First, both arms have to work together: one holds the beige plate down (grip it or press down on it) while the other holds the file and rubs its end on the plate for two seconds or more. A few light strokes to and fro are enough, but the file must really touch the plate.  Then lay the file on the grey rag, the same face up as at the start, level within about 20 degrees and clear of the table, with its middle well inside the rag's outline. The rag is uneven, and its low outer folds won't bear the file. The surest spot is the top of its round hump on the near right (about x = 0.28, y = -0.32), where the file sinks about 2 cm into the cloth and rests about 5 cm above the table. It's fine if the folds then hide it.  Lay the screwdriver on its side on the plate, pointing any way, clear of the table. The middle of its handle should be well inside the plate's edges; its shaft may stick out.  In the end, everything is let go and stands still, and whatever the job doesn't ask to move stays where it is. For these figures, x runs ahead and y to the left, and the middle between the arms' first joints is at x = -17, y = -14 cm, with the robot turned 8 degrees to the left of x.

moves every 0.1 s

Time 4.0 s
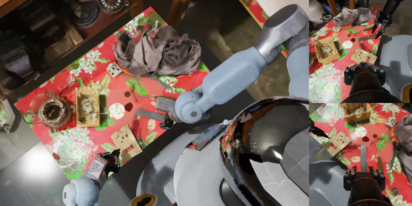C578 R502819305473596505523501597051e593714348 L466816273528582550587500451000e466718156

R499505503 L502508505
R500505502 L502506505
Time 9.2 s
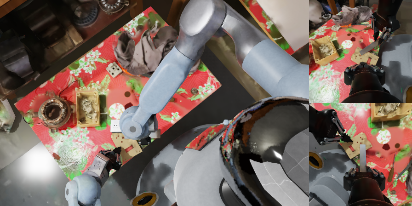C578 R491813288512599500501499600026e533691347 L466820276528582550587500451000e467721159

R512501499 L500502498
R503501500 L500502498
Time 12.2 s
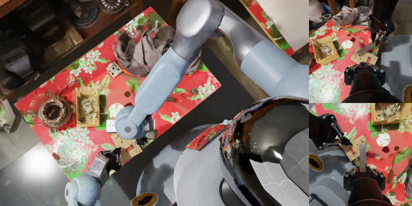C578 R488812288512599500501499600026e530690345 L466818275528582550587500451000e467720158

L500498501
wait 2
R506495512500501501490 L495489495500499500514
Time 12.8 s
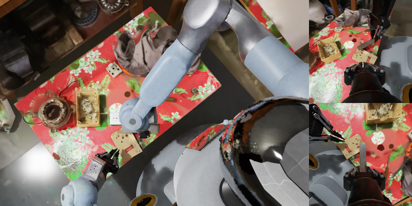C578 R490810294510599500502500600026e536687351 L463813272527581551588500453008e466716154

R515487528500501504490 L477484480503494498515
R516487529500501504490 L474487477503493499512
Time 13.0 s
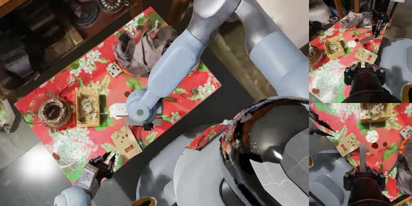C578 R493807301507600500503500600026e541683355 L459810268526580554590499457019e467712151

R510492515e508477510 L484493485502496500500
R510492516500501502490e505473508 L485493485502496500520
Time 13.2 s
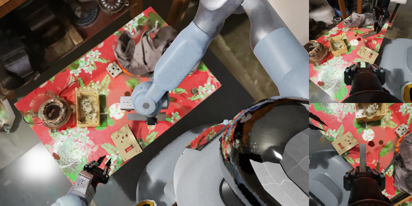C578 R495805304506600499504500600026e545679358 L456808265525579557592500460023e468709148

R512488524500500503490 L480489482503494499520
R516487533501501503490 L474488477503493499514
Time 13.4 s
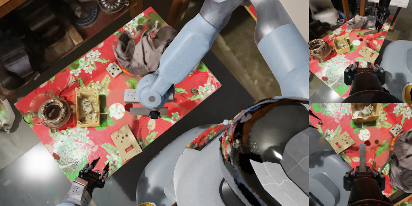C578 R498803310503600500504500600026e548674360 L452805262523577560593500464038e469706145

R511492517e508476506 L483494485502495499500
R511493516500500502490e505472504 L488497488500497500511
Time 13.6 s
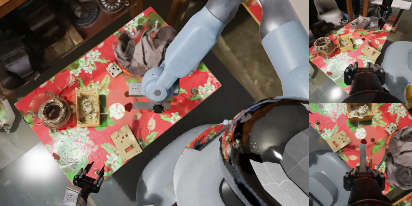C578 R500801313502600500505500600026e552669362 L448804259522576561594500467041e471704143

R513490525500500503490 L489495490501497500510
R517488534501502503490 L487493489502496500507
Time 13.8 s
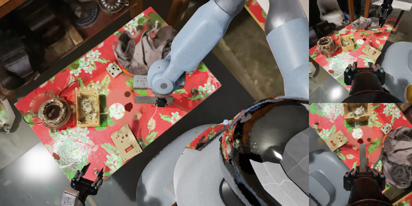C578 R502800318500600500505500600026e554665363 L447803258521575562595500468047e471703143

R510493518e507476502 L492497492
R510495517e500474500 L497500496
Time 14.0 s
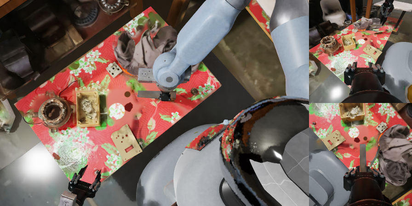C578 R504798323498600500506501600026e558659364 L445802256519575563595500470049e472701142

R513494527501500501490
R518494536
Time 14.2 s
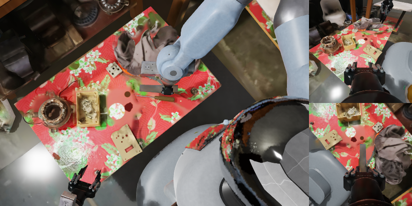C578 R507796329497600500507500600026e561655365 L445802256519575563595500470049e472701141

R512497519e505480499
R510498519500501500490e499479498
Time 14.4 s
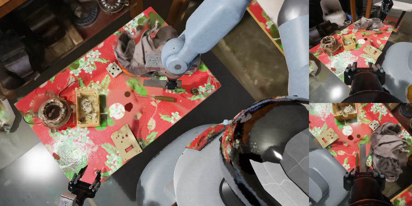C578 R510796332497600500507500600026e563652365 L445802256519575563596500470049e472701141

R513498528
R518499537501502500490
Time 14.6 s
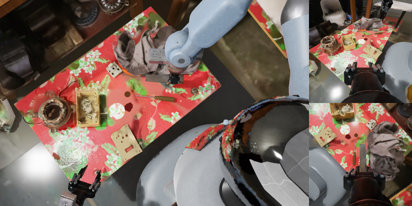C578 R513795338497600500507500600026e565648365 L445802256519575563596500470049e472701141

R511500523e500485498
R510501523501502499490e494484496
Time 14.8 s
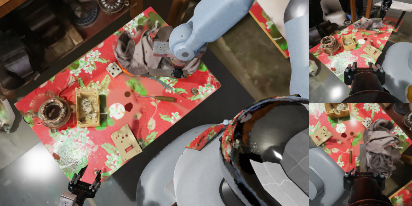C578 R515795342497600500509501600026e566646365 L445802256519575563596500470049e472701141

R513500530
R517501538501502499490
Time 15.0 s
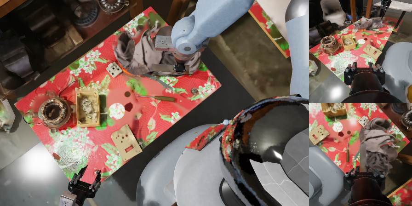C578 R518795348498600500509500600026e567644365 L445802256519575563596500470049e472701141

R510501524e498489497
R509502524e493488496
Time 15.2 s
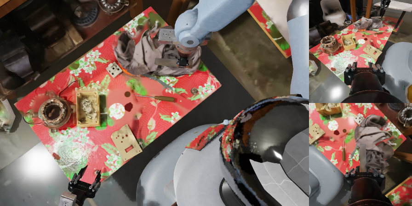C578 R520796352499600500511500599026e568642364 L445802256519575563596500470049e472701141

R513501530501501500490
R518502538
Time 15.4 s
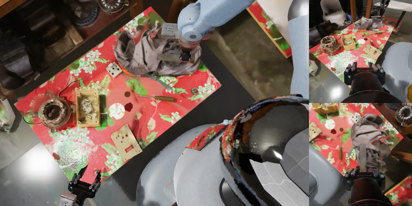C578 R523796358498600500511500599026e568641364 L445802256519575563596500470049e472701141

R510501523
R506509517501501499490e487500498
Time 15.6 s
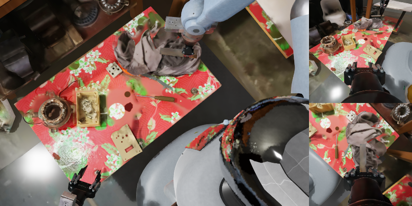C578 R525796363499600500512500599026e569641364 L445802256519575563596500470049e472701141

R505516514e481505498
R508517516
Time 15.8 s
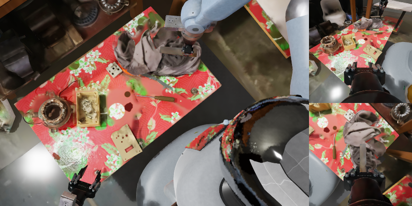C578 R525799365499600500512500599026e566641364 L445802256519575563596500470049e472701141

R508515512
R504509507
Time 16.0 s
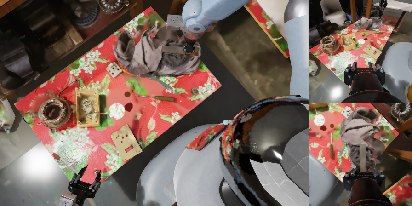C578 R527802367499600500512500599026e565643364 L445802256519575563596500470049e472701141

R502508504
R500510501e488505499
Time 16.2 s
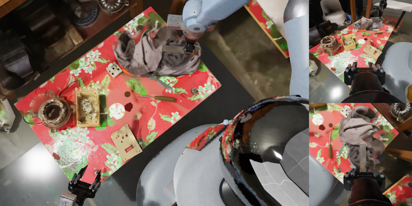C578 R527803368499600501513500599026e564644364 L445802256519575563596500470049e472701141

R501510500e487505498
R501508501
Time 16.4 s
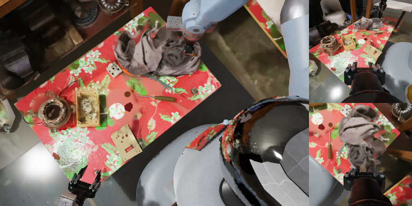C578 R527805367499600501512499599026e562645364 L445802256519575563596500470049e472701141

R502508502
R501509501
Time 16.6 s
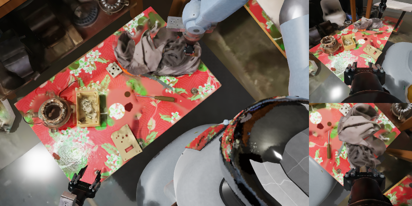C578 R527806368499600501512499599026e562646364 L445802256519575563596500470049e472701141

R500509501
R500506500
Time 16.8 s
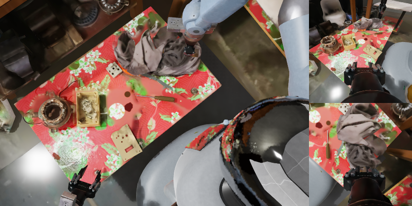C578 R527808368500600501513499599026e561647364 L445802256519575563596500470049e472701141

R499502500
hold
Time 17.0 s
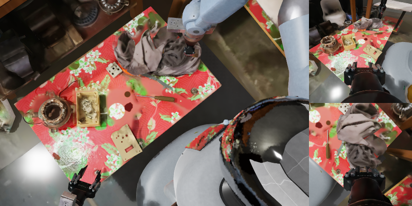C578 R527808368499600501513499599026e561647364 L445802256519575563596500470049e472701141

hold
R500501501500500500517
R500501501500500500517
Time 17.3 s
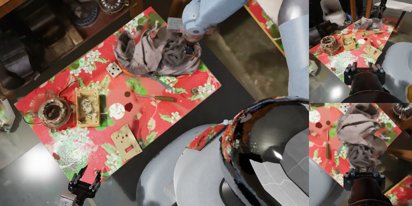C578 R527808368499600501513500599032e561647364 L445802256519575563596500470049e472701141

R500501501500500500514
R500501501500500500505
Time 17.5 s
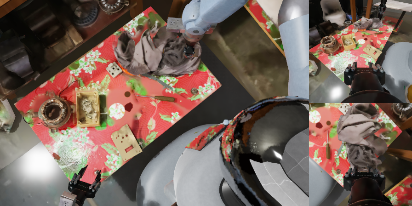C578 R527808368499600500513500599041e561647364 L445802256519575563596500470049e472701141

hold
hold
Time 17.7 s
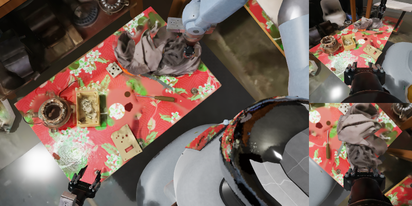C578 R527808368499600500513500599041e561647364 L445802256519575563596500470049e472701141

hold
R500488501
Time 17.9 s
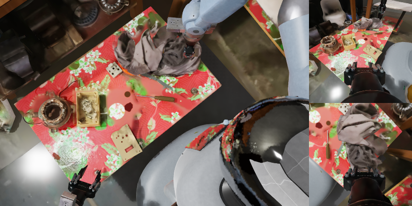C578 R527807368499600500513500599041e561647364 L445802256519575563596500470049e472701141

R500476500
R493471487500500502500
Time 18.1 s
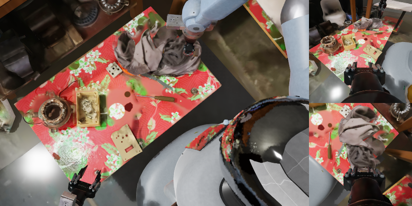C578 R526802368499600501513499599042e563643364 L445802256519575563596500470049e472701141

R488473472500501503500
R485485463499500503500
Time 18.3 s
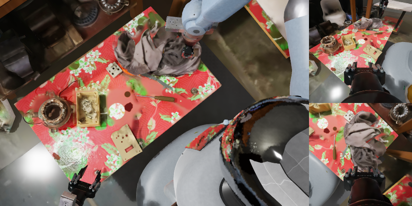C578 R523797362497600502514499599042e564639363 L445802256519575563596500470049e472701141

R483496463499499504500
R486501466500500503500
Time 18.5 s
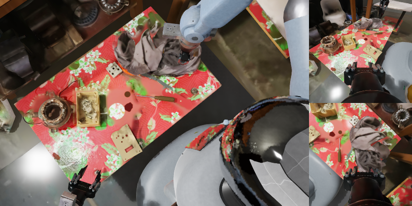C578 R520797356494600502514499599042e563639363 L445802256519575563596500470049e472701141

R487503464499500503500
R485503462499499504500
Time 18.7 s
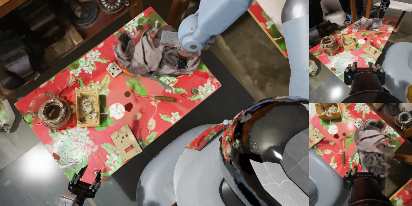C578 R516797350491600503514499599042e561640363 L445802256519575563596500470049e472701141

R488503465499499503500
R489508465499500502500e495518503
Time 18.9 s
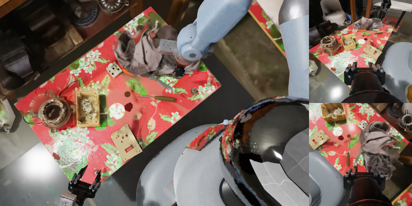C578 R514798344489599503514499599042e559643363 L445802256519575563596500470049e472701141

R488512466500500502500e493524503
R490513465
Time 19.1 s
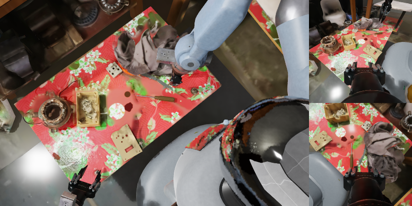C578 R511801338487599503514499599042e558648363 L445802256519575563596500470049e472701141

R492516470
R494517476
